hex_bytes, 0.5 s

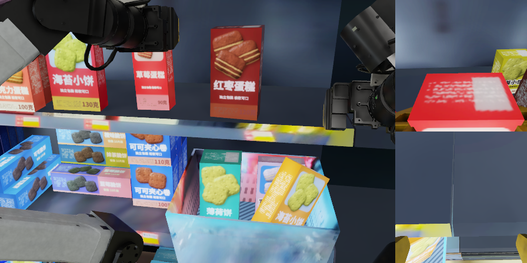R 266 200 536, 15 54 83, 98 -1 -17, 94. L -76 75 615, 24 19 95, 97 -5 -23, 51. Camera 479, 0 38 93, 100 1 0

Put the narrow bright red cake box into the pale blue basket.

8008008008008008000005E49AE8166F77BD7D089E
